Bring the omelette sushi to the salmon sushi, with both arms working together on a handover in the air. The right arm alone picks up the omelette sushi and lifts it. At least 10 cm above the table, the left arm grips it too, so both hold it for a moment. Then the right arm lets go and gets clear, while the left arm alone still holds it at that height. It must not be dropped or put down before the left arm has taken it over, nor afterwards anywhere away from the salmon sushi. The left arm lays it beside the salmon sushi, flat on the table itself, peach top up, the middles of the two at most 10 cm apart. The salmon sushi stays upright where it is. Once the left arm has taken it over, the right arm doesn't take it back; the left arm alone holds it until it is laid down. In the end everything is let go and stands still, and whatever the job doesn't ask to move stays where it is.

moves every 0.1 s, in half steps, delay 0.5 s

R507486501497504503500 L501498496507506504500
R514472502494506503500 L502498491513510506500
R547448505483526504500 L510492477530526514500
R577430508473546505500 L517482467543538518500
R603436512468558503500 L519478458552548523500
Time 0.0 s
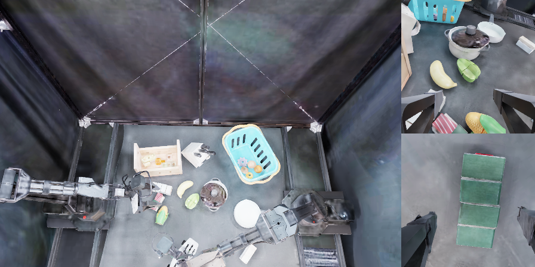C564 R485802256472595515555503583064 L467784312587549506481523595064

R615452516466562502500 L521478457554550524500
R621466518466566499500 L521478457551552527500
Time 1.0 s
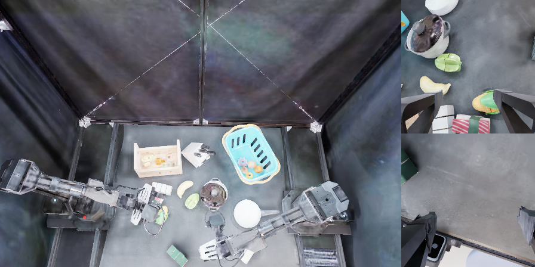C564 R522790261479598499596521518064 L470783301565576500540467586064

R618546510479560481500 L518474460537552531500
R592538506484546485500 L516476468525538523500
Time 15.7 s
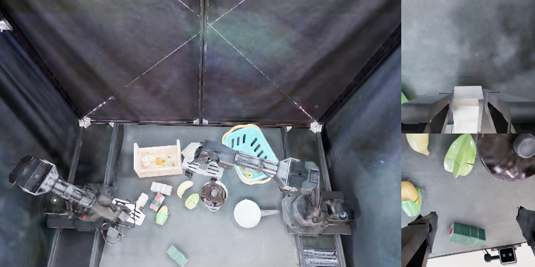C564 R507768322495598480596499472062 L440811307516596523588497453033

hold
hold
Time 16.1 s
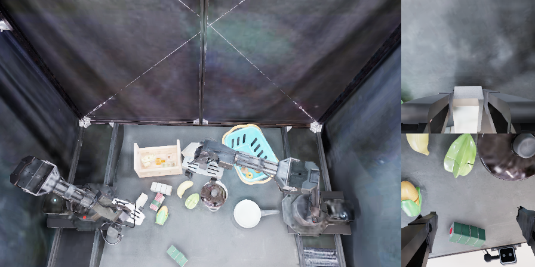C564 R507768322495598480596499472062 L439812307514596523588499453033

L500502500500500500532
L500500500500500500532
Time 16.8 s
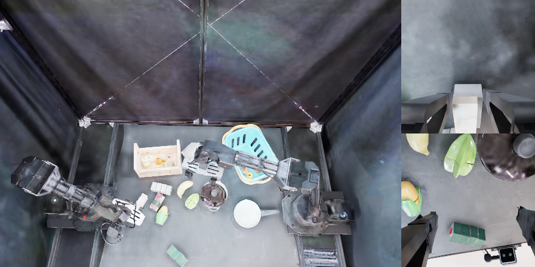C564 R507768322495598480596499472062 L439813307514596524588499452047

L498484496
L495468493
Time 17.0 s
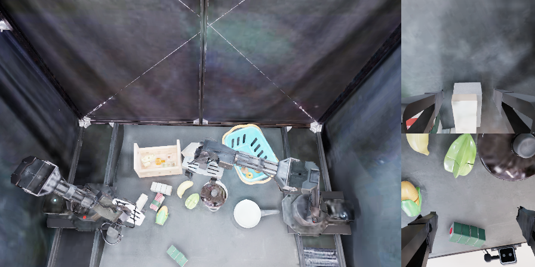C564 R507768322495598480596499472062 L439813307514596524588499452063

L493430480
L494398471
L493398472
L493414475
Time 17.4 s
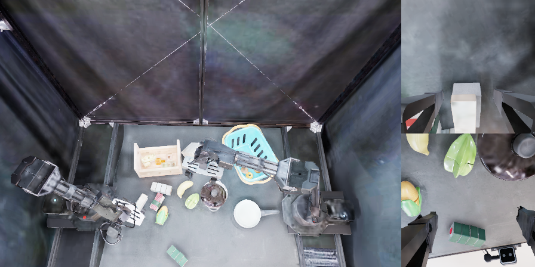C564 R507768322495598480596499472062 L439813307514596524588499452064

L498448485
L504474490
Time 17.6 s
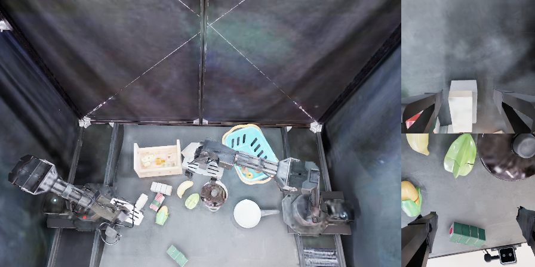C564 R507768322495598480596499472062 L437810307513596524588500453064

L505490494
L508492494
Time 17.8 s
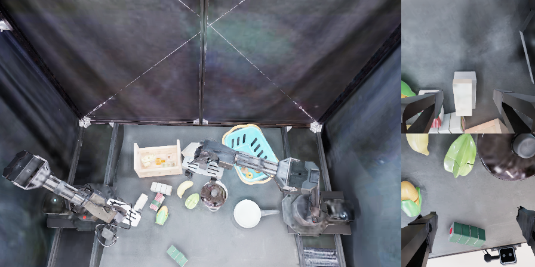C564 R507768322495598480596499472062 L436801305513596524588500452064

L508492494
L508492494
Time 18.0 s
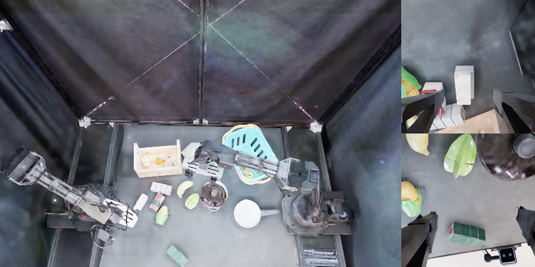C564 R507768322495598480596499472062 L435795303513596524588500452064

L504494496
L503498497
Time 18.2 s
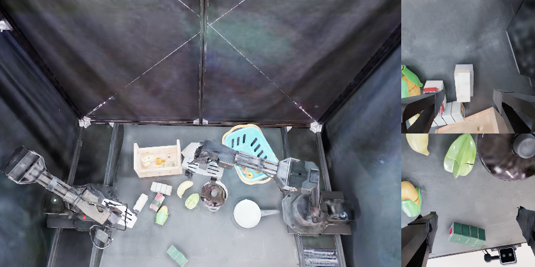C564 R507768322495598480596499472062 L435794303513596524588500452064

hold
hold
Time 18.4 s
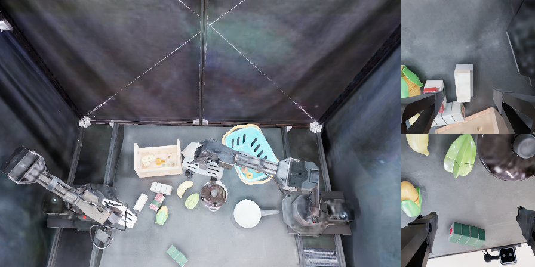C564 R507768322495598480596499472062 L435793303513596524588500452064

hold
hold
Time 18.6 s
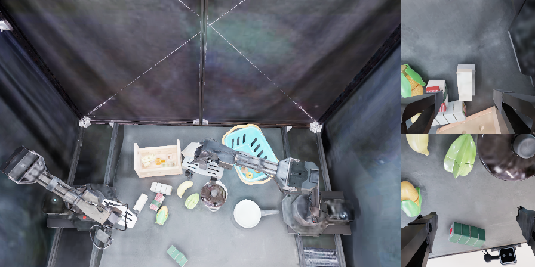C564 R507768322495598480596499472062 L436793302514596524588499452064

hold
hold
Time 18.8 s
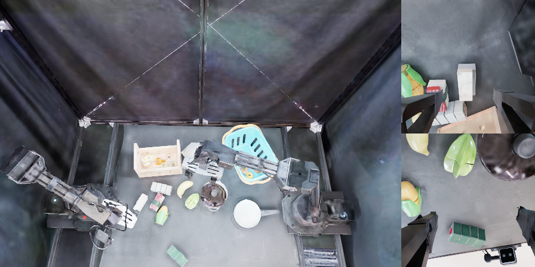C564 R507768322495598480596499472062 L436793302514596524588499452064

hold
hold
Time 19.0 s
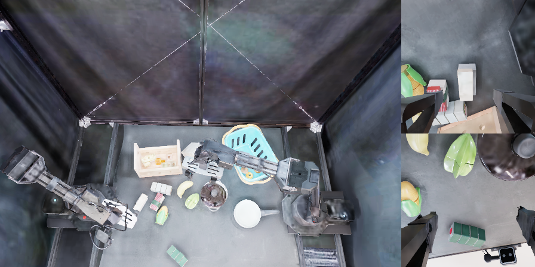C564 R507768322495598480596499472062 L436793302514596524588499452064

hold
hold
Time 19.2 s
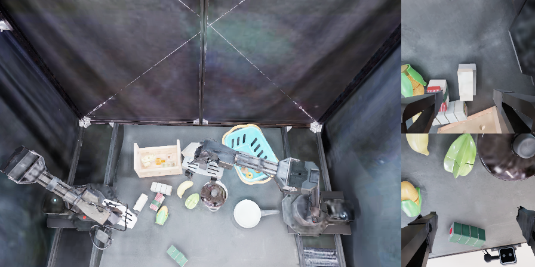C564 R507768322495598480596499472062 L436793302514596524588499452064

hold
hold
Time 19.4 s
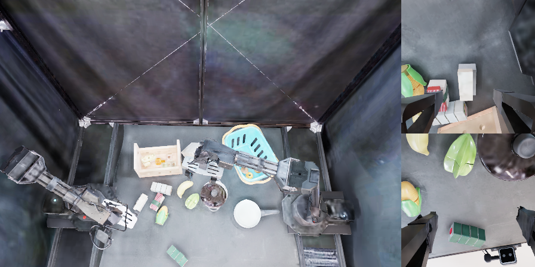C564 R507768322495598480596499472062 L436793302514596524588499452064

hold
hold
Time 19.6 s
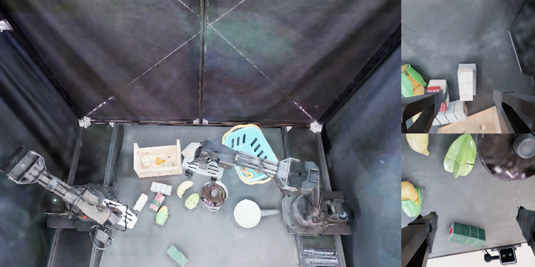C564 R507768322495598480596499472062 L436793302514596524588499452064

hold
hold
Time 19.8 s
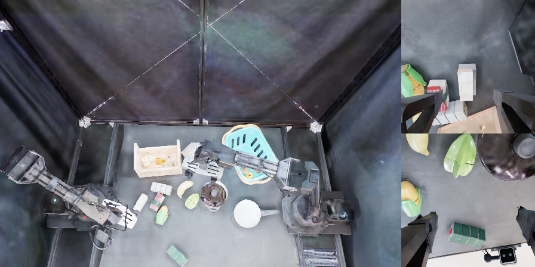C564 R507768322495598480596499472062 L436793302514596524588499452064

done
